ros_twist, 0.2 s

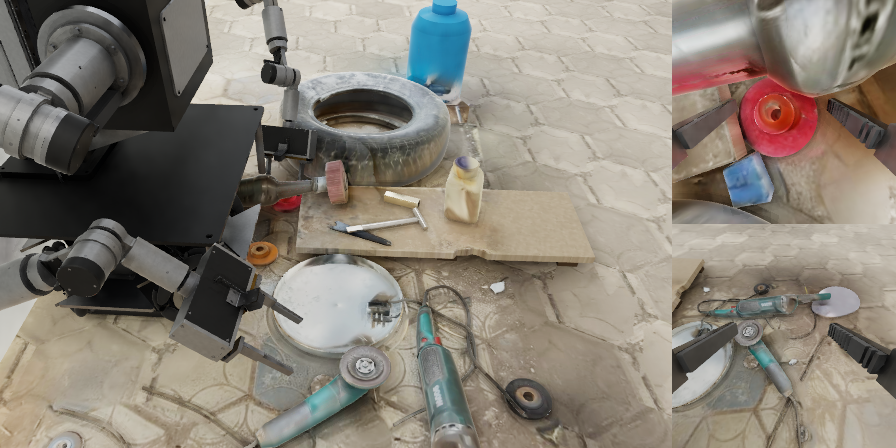R 313 -416 287, 78 -3 -63, -2 -100 2, 92. L 186 300 46, -7 -51 -86, -94 32 -11, 92. Camera 418 -939 970, -5 76 -64, 100 7 0

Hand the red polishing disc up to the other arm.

right_twist: {linear: {x: 0.000, y: 0.000, z: 0.000}, angular: {x: 0.00, y: 0.00, z: 0.00}}
right_gripper: {position: 0.092}
left_twist: {linear: {x: -0.007, y: -0.028, z: -0.048}, angular: {x: -0.02, y: -0.01, z: -0.05}}
left_gripper: {position: 0.092}
